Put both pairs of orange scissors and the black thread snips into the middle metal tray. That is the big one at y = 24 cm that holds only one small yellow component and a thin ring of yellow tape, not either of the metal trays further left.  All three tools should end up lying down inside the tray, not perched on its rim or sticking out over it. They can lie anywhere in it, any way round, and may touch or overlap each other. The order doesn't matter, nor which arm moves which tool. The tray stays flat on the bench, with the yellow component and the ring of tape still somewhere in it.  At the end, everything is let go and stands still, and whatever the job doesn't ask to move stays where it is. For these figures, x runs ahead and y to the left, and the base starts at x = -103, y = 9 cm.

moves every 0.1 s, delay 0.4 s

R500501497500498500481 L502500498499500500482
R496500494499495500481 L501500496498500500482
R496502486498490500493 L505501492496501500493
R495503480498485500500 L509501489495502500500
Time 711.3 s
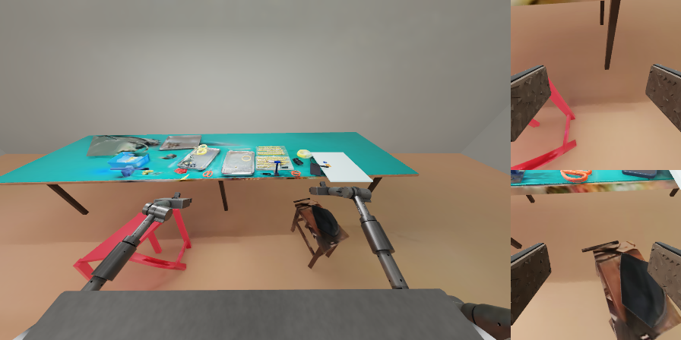C537 R598670414499569572600501500078e605629268 L388676401499568573600503499078e384630253 E500537

R497505473497481500500 L514501484493502500500
R497505469496478499500 L517501480490503500500
R497505466496477499500 L520501477489504500500
R497505466496477499500 L523500475488504500500
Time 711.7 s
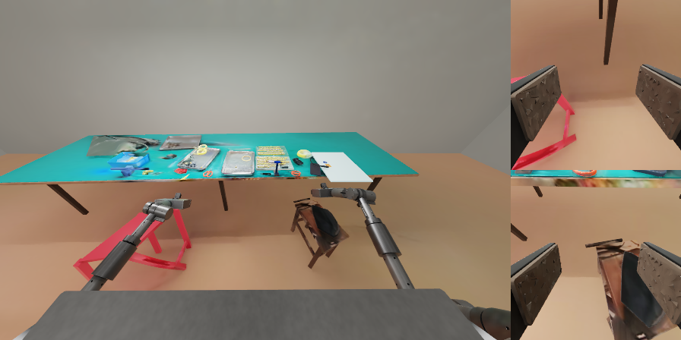C537 R598671408489571570599501514060e612628265 L391677398500572569600503497061e384630253 E500537

R497505466496477498500 L523500474488503501500
R497505467496477498500 L524500475488504501500
R497505467497477498500 L524501475487504501500
R497505466497477498500 L523500476487503501500
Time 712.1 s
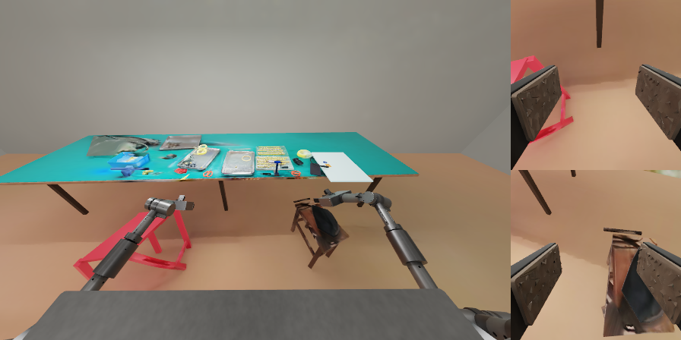C537 R598673394469574559589500546060e625626260 L399678388503583556600502491061e385630255 E500537

R497505466497477497500 L522500478489503501500
R497505467498477497500 L521500480490503501500
R497504471498480497500 L516501483492502500500
R497504475498484498500 L513500487494502500500
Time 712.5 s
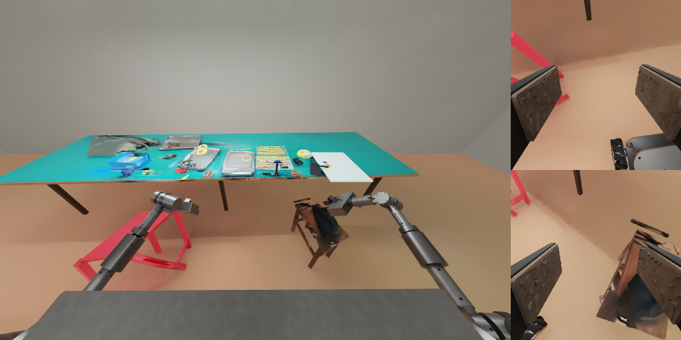C537 R597674382455578545570499571060e634623258 L409678378504591541599502485061e387630259 E500537

R498502484499489499500 L508500491496501500500
R498501491499493499500 L504500496498500500500
R497501496500496499500 L501501498
R497500500
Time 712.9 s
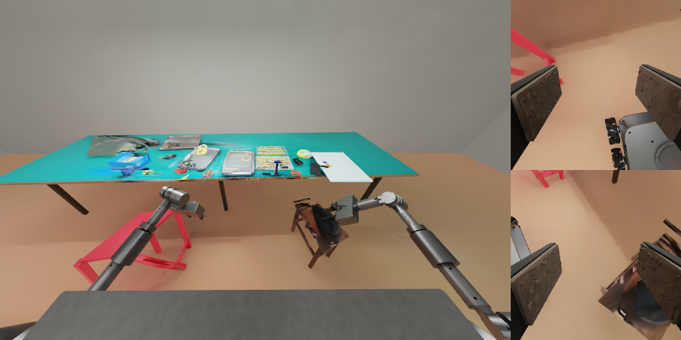C537 R597676367447581526542499591060e641620258 L418678370505596527598501480061e391630264 E500537

R498500501 L498501500
R498500500 L498501500
R497500500
R497500501
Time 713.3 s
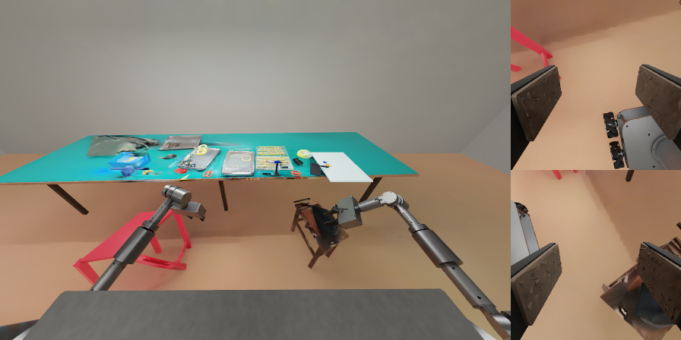C537 R597677364447582522537499593060e643619258 L419678368505597525598500480061e392630265 E500537

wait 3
B505501499
B510502499
B515502499
B518503499
B519503500
B519504500
B519504500
B518504500
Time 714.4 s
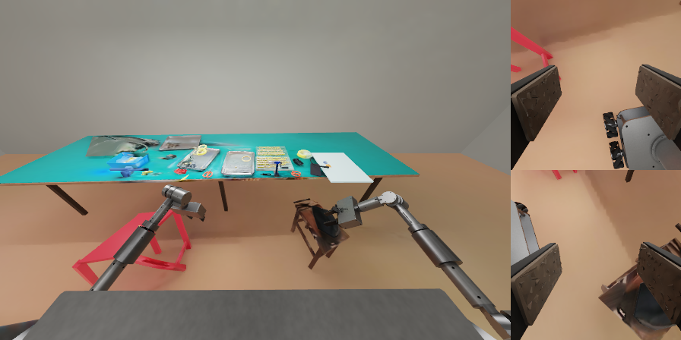C537 R597677364447582522536499593060e643619258 L419678368505597525598500480061e392630265 E500537

B518503499
B518503499
B518503500
B519503500
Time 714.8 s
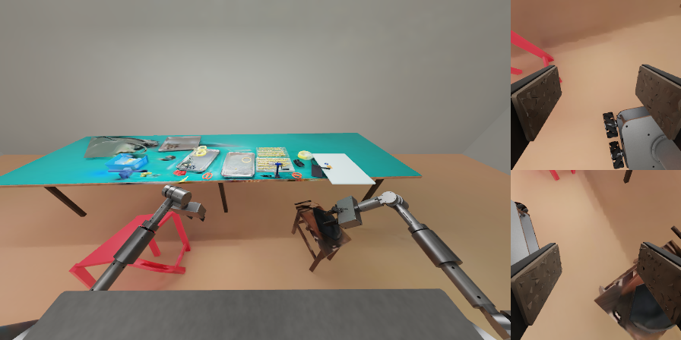C537 R597677364447582522536499593060e643619258 L419678368505597525598500480061e392630264 E500537

B519504499
B519504500
B519504500
B519503499
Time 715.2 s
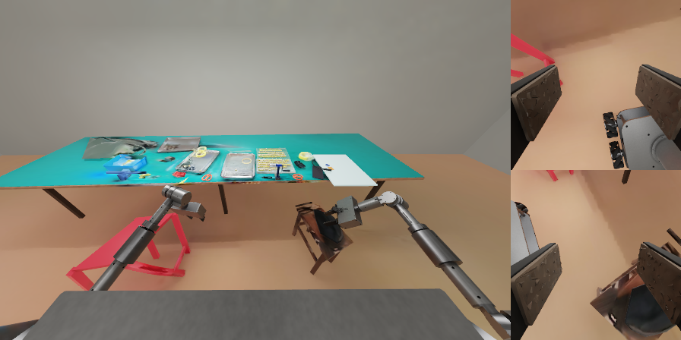C537 R597677364447582522536499593060e643619258 L419678368505597525598500480061e392630265 E500537

B518503499
B518503500
B518504500
B519504500
